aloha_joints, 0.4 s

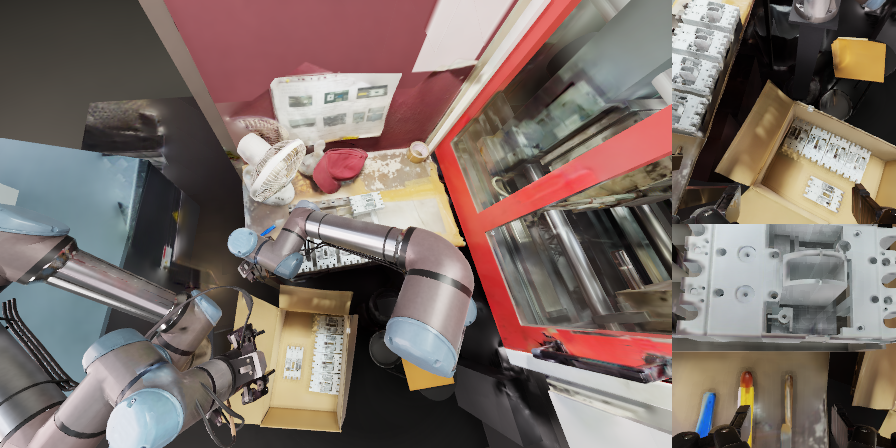R joints 144 -59 92 -115 -95 -35, 269 115 43, 0 -14 -99, -100 0 0, 67. L joints -42 -135 127 -96 -73 130, -8 131 292, 6 -35 -93, -98 -18 0, 88. Camera 76 -3 974, 31 -14 -94, -17 -98 8
[-0.738, -2.362, 2.223, -1.670, -1.280, 2.269, 1.00, 2.522, -1.036, 1.598, -2.013, -1.657, -0.604, 0.76]

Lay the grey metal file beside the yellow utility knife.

[-0.738, -2.362, 2.223, -1.670, -1.280, 2.269, 1.00, 2.523, -1.042, 1.599, -2.013, -1.660, -0.603, 1.00]
